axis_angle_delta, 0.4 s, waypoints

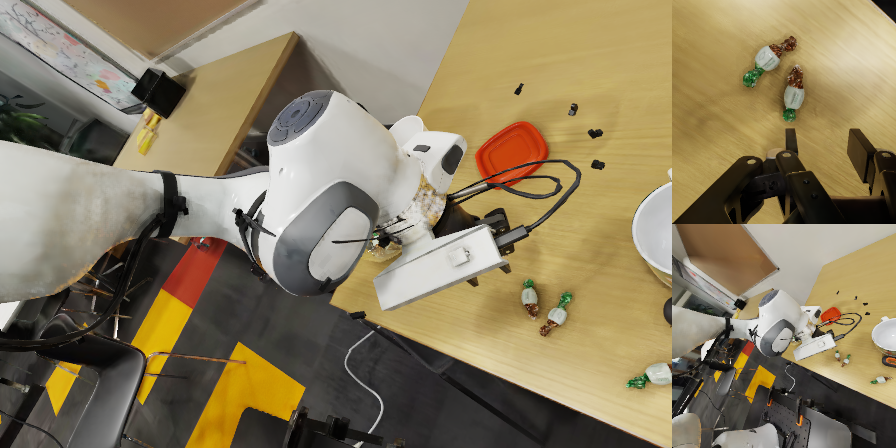R 448 -222 90, -1 -2 -100, -39 92 -1, 42. Camera 229 -514 604, 37 71 -60, 26 -70 -67

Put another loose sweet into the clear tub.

position: -0.3 -2.2 -4.0; rotation: 0.87 -0.43 0.24 1.1; gripper: 4.2
